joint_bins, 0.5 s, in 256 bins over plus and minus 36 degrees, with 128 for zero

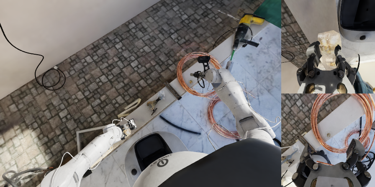R joints -82 -45 90 -76 -42 14 52, 416 -549 170, 43 -18 -88, -39 -92 0, 120. L joints 33 -61 15 -77 54 -21 -37, 297 127 60, -1 -17 -98, -100 5 0, 45. Camera 229 21 1099, 25 -13 -96, -45 -90 0

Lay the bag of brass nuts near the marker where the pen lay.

128 128 128 128 128 128 128 255 129 85 121 169 119 122 121 0
